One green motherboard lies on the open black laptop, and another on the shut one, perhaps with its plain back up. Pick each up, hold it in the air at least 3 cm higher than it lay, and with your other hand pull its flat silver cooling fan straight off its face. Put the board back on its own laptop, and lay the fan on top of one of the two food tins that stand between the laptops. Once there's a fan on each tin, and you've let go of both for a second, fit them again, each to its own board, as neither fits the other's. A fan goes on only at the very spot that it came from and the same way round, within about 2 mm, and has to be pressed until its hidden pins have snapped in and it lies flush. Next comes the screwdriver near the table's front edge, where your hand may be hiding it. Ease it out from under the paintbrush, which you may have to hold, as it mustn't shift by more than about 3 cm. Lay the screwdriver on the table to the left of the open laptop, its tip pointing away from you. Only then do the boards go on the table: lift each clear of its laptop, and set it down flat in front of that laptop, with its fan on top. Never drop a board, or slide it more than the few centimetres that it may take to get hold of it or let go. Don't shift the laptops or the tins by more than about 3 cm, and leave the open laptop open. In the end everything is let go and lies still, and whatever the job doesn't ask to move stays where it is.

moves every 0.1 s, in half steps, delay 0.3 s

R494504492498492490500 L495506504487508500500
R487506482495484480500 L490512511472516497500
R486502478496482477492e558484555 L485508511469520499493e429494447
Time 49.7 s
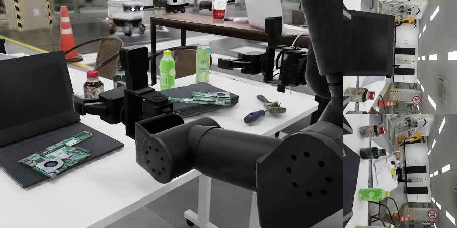C522 R535553503423505564564503576107e634533405 L452555430429495571571497570107e540537326

R485504476498482477492e561480567 L485506511470520501493e412492443
R483508473497478475490 L489506514468522502491
R482504475496478477495 L491506515469522499494
R483500477496480477494 L487504515469522499493e422488483
R484502479496480477500 L484504514470520501495e416488490
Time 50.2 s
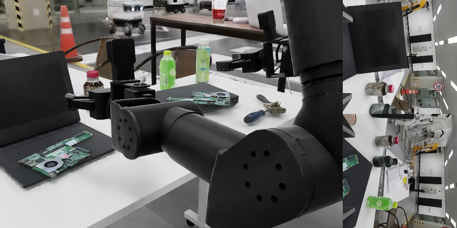C522 R532555498418522553554496584100e642531414 L449559432441515579580511558101e528536318

R483500477497480479493e511490557 L485502516470520501494
R484500479498480477495 L488506517469520499500
R482500480498480477493 L485502516470522501493
R479500479497480479495 L485504516471522498495
R481500478497482479493 L483504516469520499493
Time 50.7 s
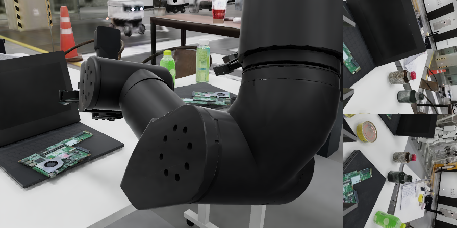C522 R529557492417541537537491592091e646528426 L447563435456541580590523537092e510533315

R484500479496482477495 L483506516470520501495
R482500480496480477493 L483504516470520501493
R481498482499480478495 L482506515469520499495
R480498481499480478494 L482504517470520501494
R482500480496480477500 L481506515468520502500
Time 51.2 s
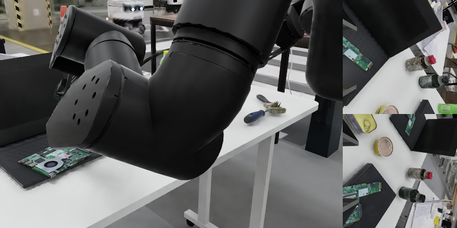C522 R525559486423560522519489598082e643527440 L444567438472564572595527512082e491528322

R481500482496480477494 L482508515468522502493
R482500484496480477495 L479506516470520501495
R481500482496480477493 L478508514469520499493
R482502484499482478495 L480506514467520500495
R484502483499482478493 L477506513468520502493
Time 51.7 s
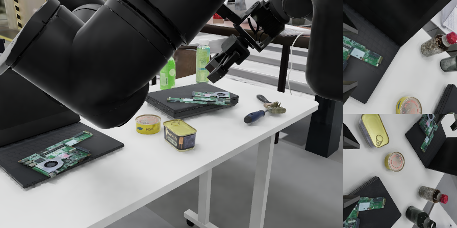C522 R522561481435575506500492600074e633524456 L442571441486583555596525486074e474518335

R485502481496480477495 L481506515468520502495
R484502483498480477493 L481510515468520502494
R483502486498482477495 L480510518470520501500
R488500492499488487500 L479512516469520499494
R492496502 L478514514467520500495
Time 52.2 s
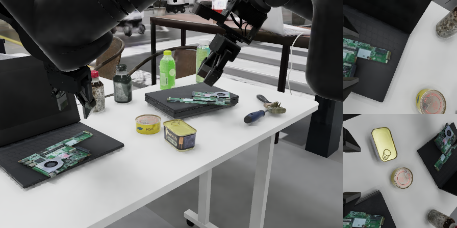C522 R518563475451587493482498598064e620519469 L438574443496595529592515463064e465507351

L480516514477514502494
L483516512488508503500
Re501488511 L488518508494504501500
Re501486511 L492516506496502500500
R501498506 L494512505496502500500
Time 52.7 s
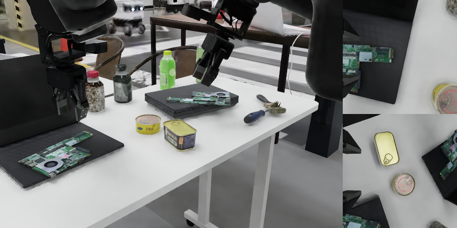C522 R516563474459590489475500597061e613514474 L434579446500600506585503447056e465499370

L494510505496504500500
R500500496 L494510507496504500500
L494510505494502501500
L495506504
hold
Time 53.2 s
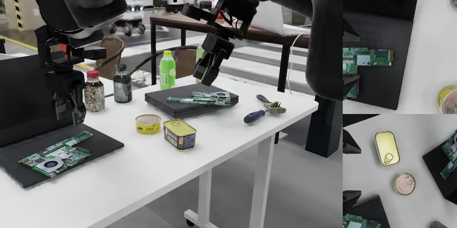C522 R517563474459591489475500597061e614513475 L433582448500600502583501444055e468499375

hold
hold
hold
L502520499
L503542497
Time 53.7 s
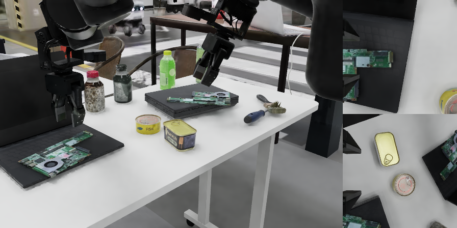C522 R517563473459590489475500597061e613513476 L432583448500600500583500444055e470499380

L506556493
L506556493
L505544496
L503532497
L502516499
L502506499
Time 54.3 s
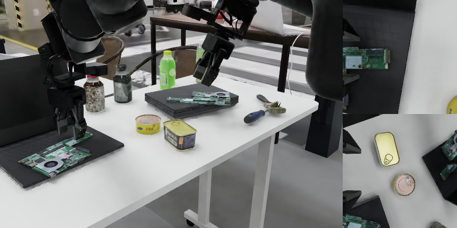C522 R517563473459590489475500597061e613513476 L432594448500600500582500443055e475502383

L502502499502498499466
L502502499502498499466
L501502497502498499476
L499502498500500500485
L500502500500500500485
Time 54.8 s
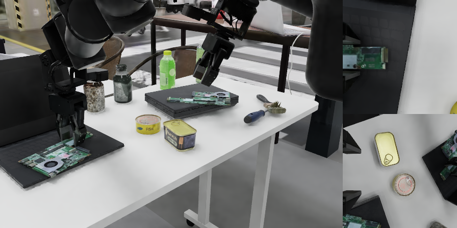C522 R517563473459590489475500597061e613513476 L433596448500600500583500444041e477503385

L500500500500500500485
hold
hold
hold
hold
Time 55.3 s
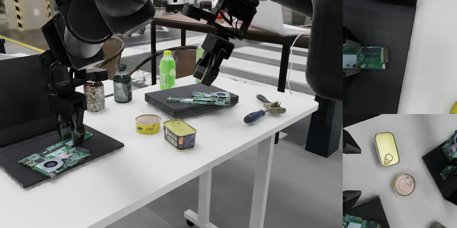C522 R517563473459590489475500597061e613513476 L433596447500600500583500444036e476503385

L500486500
L500472500
L498446501
L497426503
L496448506
L496480506
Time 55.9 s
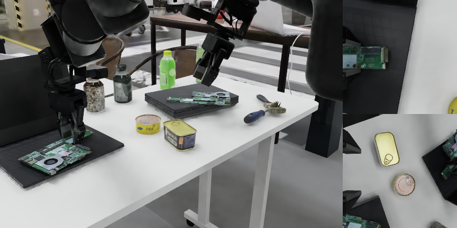C522 R517563473459590489475500597061e613513476 L433593447501600500583499444036e474502382

L499496503
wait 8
L505496496502484495490
L509492491504468489490
L515490489505462487490
L514490487505462487490
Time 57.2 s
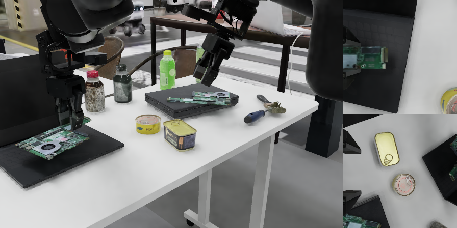C522 R517563473459590489475500597061e613513476 L433585447501600500585499447036e470500377

L513490490505462487490
L513490490506462489490
L513490490506462489490
Re501488511 L515490489507462486490
Re501486511 L515490489507462486490
